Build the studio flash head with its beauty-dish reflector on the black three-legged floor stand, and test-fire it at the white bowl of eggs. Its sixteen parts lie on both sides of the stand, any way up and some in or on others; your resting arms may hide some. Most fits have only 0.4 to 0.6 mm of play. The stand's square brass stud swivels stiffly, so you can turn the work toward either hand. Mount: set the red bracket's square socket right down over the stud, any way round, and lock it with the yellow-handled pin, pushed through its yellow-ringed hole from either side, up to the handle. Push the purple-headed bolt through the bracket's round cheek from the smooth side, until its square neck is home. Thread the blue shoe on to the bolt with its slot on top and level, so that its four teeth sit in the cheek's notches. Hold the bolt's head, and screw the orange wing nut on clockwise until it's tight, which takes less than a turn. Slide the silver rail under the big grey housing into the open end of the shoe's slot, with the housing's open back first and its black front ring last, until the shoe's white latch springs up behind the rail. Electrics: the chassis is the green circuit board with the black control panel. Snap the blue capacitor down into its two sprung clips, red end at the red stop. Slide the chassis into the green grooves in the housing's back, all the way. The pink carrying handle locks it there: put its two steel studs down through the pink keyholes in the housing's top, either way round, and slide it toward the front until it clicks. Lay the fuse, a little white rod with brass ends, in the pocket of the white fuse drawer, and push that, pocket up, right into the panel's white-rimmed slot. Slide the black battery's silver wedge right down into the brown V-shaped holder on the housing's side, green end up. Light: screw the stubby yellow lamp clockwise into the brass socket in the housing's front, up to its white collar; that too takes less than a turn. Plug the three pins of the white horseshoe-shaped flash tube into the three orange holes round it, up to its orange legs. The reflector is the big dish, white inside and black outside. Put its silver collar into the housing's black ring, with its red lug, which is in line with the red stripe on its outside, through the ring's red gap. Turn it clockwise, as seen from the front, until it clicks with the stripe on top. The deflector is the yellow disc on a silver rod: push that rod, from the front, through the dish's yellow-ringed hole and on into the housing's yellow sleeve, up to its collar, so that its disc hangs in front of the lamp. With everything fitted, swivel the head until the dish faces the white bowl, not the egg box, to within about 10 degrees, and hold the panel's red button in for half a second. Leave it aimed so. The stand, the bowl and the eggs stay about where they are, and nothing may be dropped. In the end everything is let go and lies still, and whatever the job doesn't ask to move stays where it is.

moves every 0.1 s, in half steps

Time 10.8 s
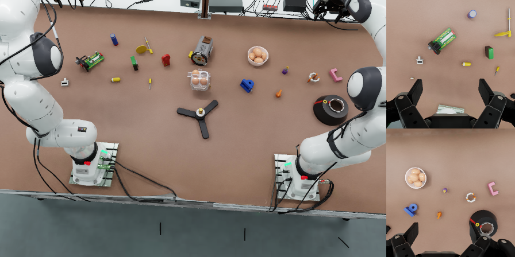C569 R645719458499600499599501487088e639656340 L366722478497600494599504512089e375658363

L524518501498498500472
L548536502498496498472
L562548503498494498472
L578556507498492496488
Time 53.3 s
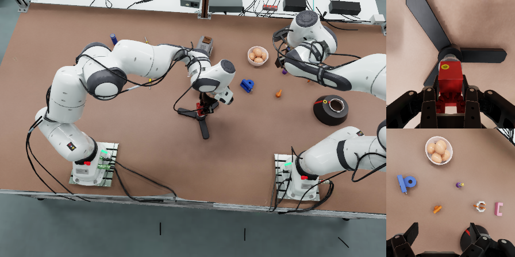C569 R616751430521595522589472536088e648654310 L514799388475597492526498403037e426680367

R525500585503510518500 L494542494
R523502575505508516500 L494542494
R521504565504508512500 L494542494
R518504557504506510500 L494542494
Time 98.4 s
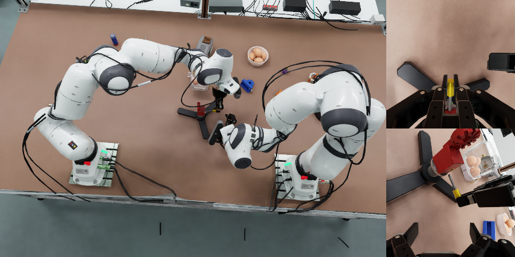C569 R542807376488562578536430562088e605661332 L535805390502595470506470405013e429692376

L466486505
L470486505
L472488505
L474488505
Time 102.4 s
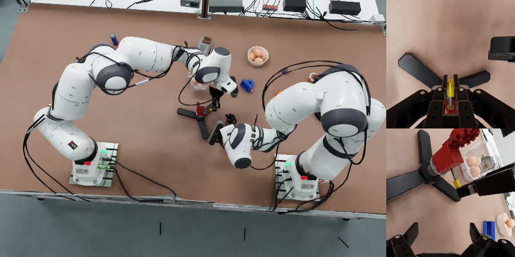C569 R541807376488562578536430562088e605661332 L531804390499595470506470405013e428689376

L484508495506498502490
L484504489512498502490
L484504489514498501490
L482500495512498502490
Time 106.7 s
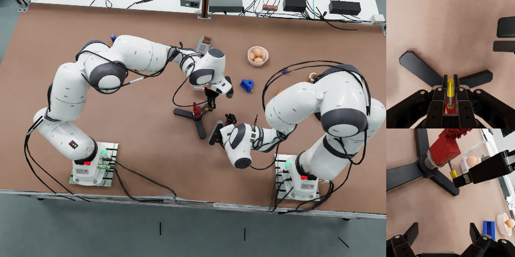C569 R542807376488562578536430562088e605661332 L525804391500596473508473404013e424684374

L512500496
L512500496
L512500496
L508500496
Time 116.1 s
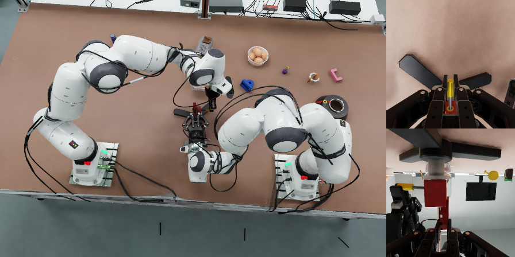C569 R504787385495498600400500495015e571689328 L527804390502596473507473404012e424684374

R504574500488500498490 L488492496496502490490
R504574500488500498490 L484488499495500486490
R504574500488500498490 L478490503496492490490
R504574500488500498490 L472494509496486494490
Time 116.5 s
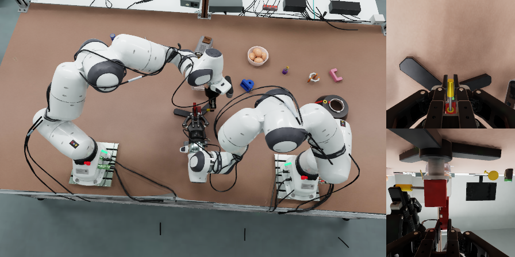C569 R504787385495498600400500495015e571689328 L527803390506596472506472404012e423683375

R504574500488500498490 L472500509496486504490
R504574500488500498490 L474504509496488512490
R504574500488500498490 L476508503497496514490
R504574500488500498490 L480510497497502518490
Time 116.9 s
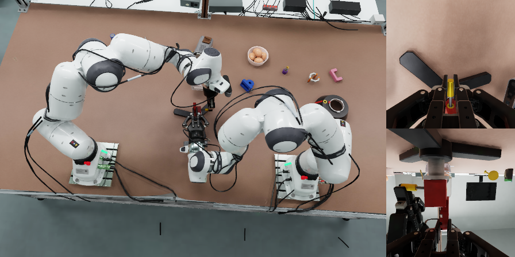C569 R504787385495498600400500495015e571689328 L525803390504596472509471405012e422682375

R504574500488500498490 L488508492496508512490
R504574500488500498490 L496504488498512508490
R504574500488500498490 L496500488498512500490
R504574500488500498490 L494494488496510492490
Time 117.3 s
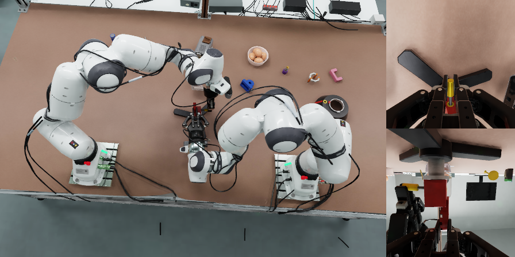C569 R504787385495498600400500495015e571689328 L524804390501596472506472404012e423683374

R504574500488500498490 L494492494498502488490
R504574500488500498490 L494490500497496484490
R504574500488498498490 L492492502498490490490
R504574500488498498490 L488498504496488498490
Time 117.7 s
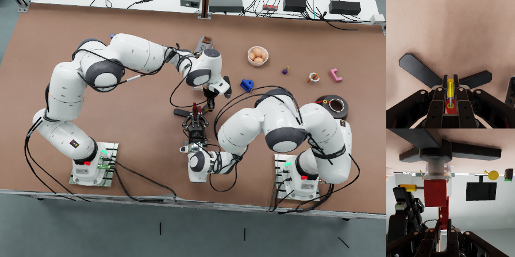C569 R504787385495498600400500495015e571689328 L525803390505596473505473404012e422682375

R504574500488498498490 L482500503496492504490
R504574500488498498490 L482502499494496506490
R504574500488498498490 L482502499496496506490
R504574500488498498490 L484502499496496506490
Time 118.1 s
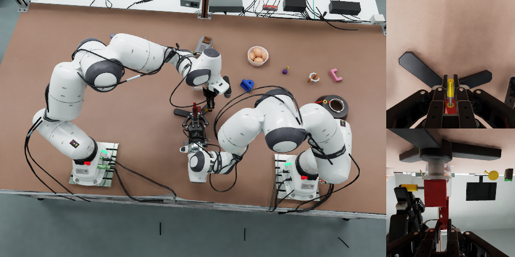C569 R504787385495498600400500495015e571689328 L525803390505596473505472404012e422682375

R504574500488498498490 L486502499496496504490
R504574500488498498490 L486502499496496504490
R504574500488498498490 L486502499496496504490
R504574500488498498490 L486502499496496504490
R504574500488498498490 L486500499496498504490
R504574500488498498490 L488500498
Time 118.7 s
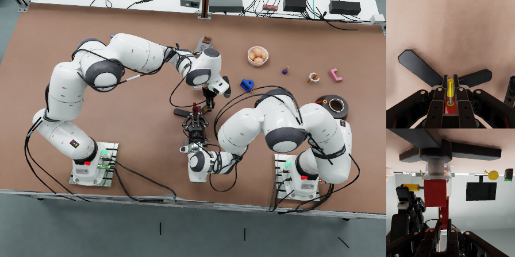C569 R504787385495498600400500495015e571689328 L524803390504596472507472404012e421682375

R504574500488498498490 L492500498
R504574500488498498490 L496500498
R504574500488498498490
R504574500488500498490
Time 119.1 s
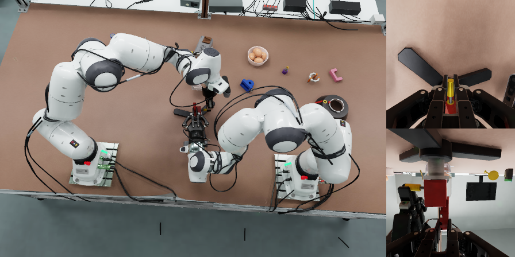C569 R504787385495498600400500495015e571689328 L523803390503596471508471405012e421682375

R504574500488500498490
R504574500488500498490 L492498496498504500490
R504574500488498498490 L486498493498508500490
R504574500488498498490 L482496493498506498490
R504574500488498498490 L480494495500504496490
R504574500488498498490 L476496497
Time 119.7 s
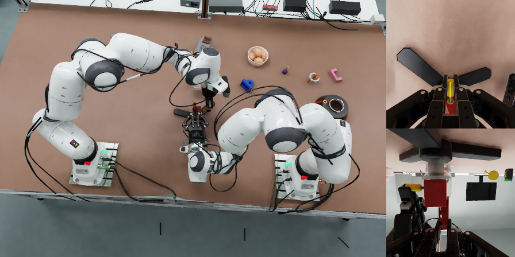C569 R504787385495498600400500495015e571689328 L523803390504595470506470405012e421681375

R504574500488498498490 L472496499500498498490
R504574500488498498490 L472498501500498502490
R504574500488498498490 L474500501502498504490
R506574500488500498490 L474502497502502506490
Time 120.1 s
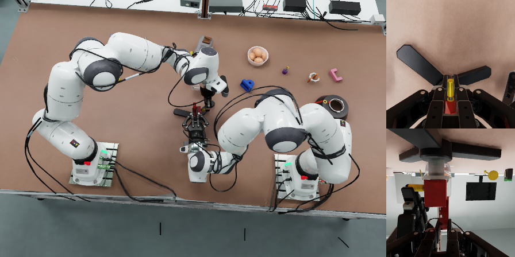C569 R504787385495498600400500495015e571689328 L522803390504595470507470405012e420680375

R506574500488500498490 L474502495500504508490
R506574500488500498490 L472502495500506506490
R506574500488500498490 L470500493502506504490
R506574500488500498490 L468500493502506504490
R506574500488500498490 L468500495502504502490
R506574500488500498490 L468500495
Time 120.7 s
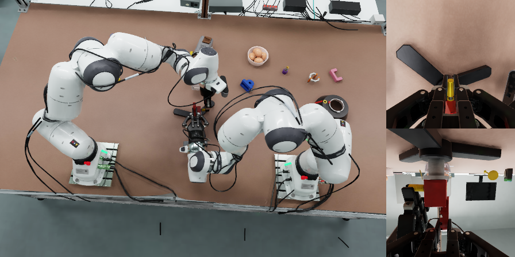C569 R504787385495498600400500495015e571689328 L521803390504595470506470405012e420680374

R508574500488500498490 L470500495
R508574500488500498490 L472500495
R508574500488500498490 L474500495
R508574500488500498490 L474500495
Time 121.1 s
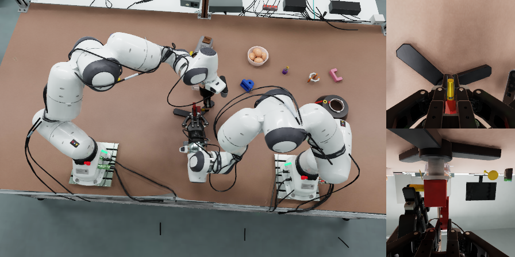C569 R504787385495498600400500495015e571689328 L520803390504595470506470405012e420680374

R508574500488500498490 L474500495
R508574500488500498490 L476500495
R508574500488500498490 L476500495
R508574500488500498490 L478498493500502500490
R508574500488500498490 L478498491498502498490
R508574500488500498490 L476494493
R508574500488500498490 L474488495500500494490
R508574500488500498490 L476490503
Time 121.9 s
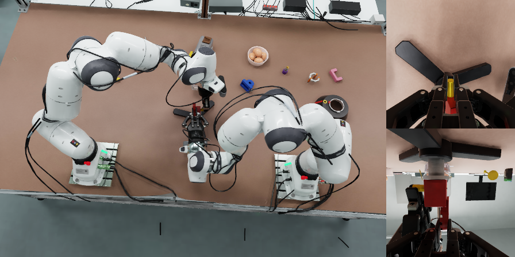C569 R504787385495498600400500495015e570689328 L519803390505595469506469405012e419679374

R508574500488500498490 L478492511504496496490
R508574500488500498490 L475498513504496502490
R510574500486500499490 L473504513504498506490
R510574498486500499490 L474508505502500508490
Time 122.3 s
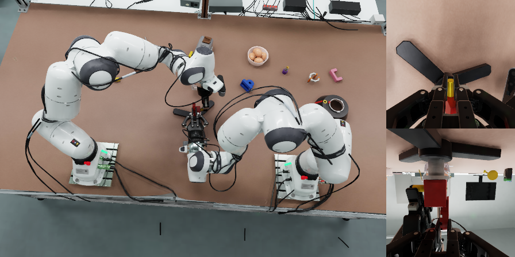C569 R503787385495498600400500495015e570689328 L519803390506595469506469405012e418678374

R510574498486500499490 L474512499500502510490
R512574498486500499490 L474510493500504510490
R512574498486500499490 L475510487498506510490
R512574498486500499490 L475510485498506510490
R512574498486500499490 L475504487500506506490
R512574500486500499490 L478500489500506504490
R512574500486500499490 L476500493500504504490
R512574500486500499490 L476502497
R512574500486500499490 L476502497
R512574498486500499490 L476502497
R512574498486500499490 L476502497
R512574500486500499490 L476502497
R512574500486500499490 L476502497
R512574500486500499490 L476502497
R512574498486500499490 L476502497
R512574500486500499490 L476502497
R512574500486500499490 L490500498500500502490
R512574498486500499490 L502500500
R512574498486500499490 L502500500500500500515
R512574500486500499490 L502500500500500500515
R512574500486500499490 L502500500500500500515
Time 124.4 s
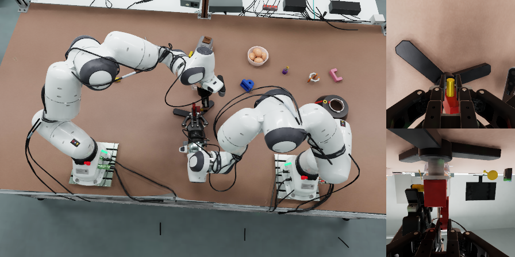C569 R503787385495498600400500495015e570689328 L518803390506595469506469405023e418678374

R512574498486500499490 L504500502500500500508
R512574498486500499490 L506500504
R512574500486500499490 L506500504
R512574498486500499490 L506500504
R512574498486500499490 L506500504
R512574498486500499490 L506500502
R512574500486500499490 L506500502
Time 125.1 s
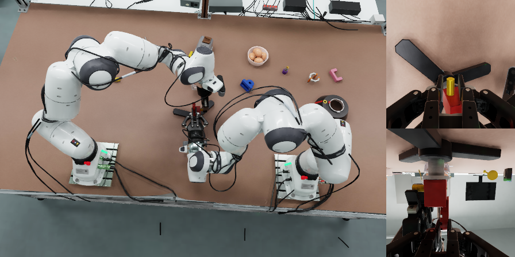C569 R503787385495498600400500495015e570689328 L518803390505595469507469405027e418678374

R512574498486500499490 L506500502
R512574498486500499490 L506502502
R512574498486500499490 L504502504
R512574500486500499490 L502490508
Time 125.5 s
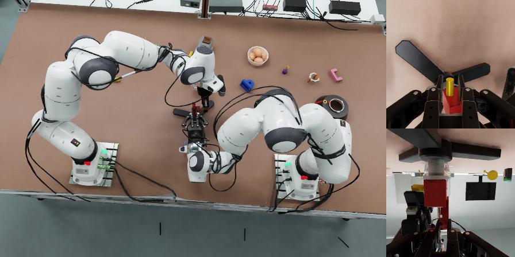C569 R503787385495498600400500495015e570689328 L519802390506595469506469405027e417678374

R512574498486500499490 L500476512
R512574498486500499490 L499466514
R512574498486500499490 L494460512
R512574500486500499490 L490458510
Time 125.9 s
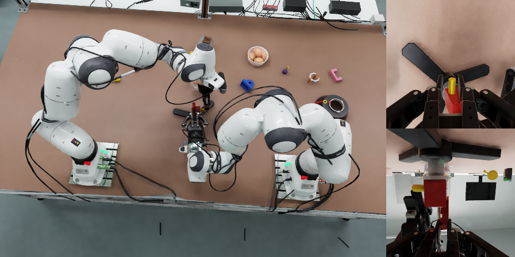C569 R503787385495498600400500495015e570689328 L520799392507595469507469405027e417678375

R512574498486500499490 L488456508
R512574498486500499490 L484456507
R512574498486500499490 L484456505
R512574498486500499490 L484466501
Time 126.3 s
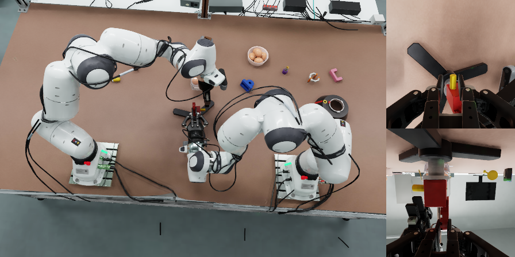C569 R503787385495498600400500495015e570689328 L520795394507595469507469405027e416677375

R512574498486500499490 L484474497
R512574498486500499490 L486482495
R512574498486500499490 L486486493
R512574498486500499490 L486486493
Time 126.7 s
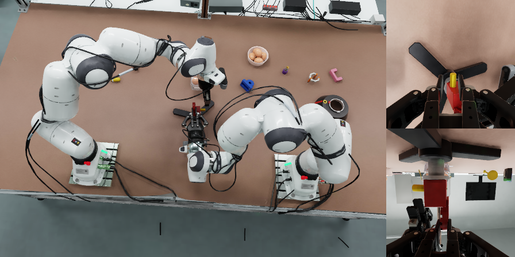C569 R503787385495498600400500495015e570689328 L520794394507595469507469405027e416677374

R512574500486500499490 L486486493
R512574498486500499490 L488488494
R512574498486500499490 L490490494
R512574498486500499490 L492494496
